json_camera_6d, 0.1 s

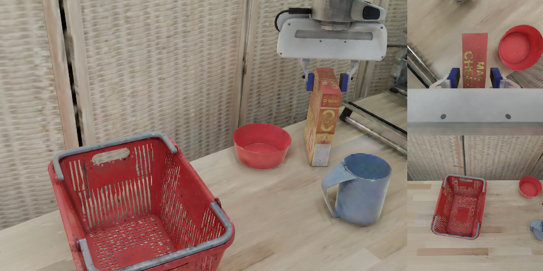R 240 -100 944, -2 94 35, -100 -4 6, 52. Camera 558, 1 -85 -52
{"arm": {"position": [0.240, -0.100, 0.944], "rotation": [-0.067, 0.345, -0.936, -0.998, -0.041, 0.056], "gripper": 0.052}}

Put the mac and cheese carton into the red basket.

{"arm": {"position": [0.240, -0.094, 0.948], "rotation": [-0.067, 0.349, -0.935, -0.998, -0.045, 0.054], "gripper": 0.052}}
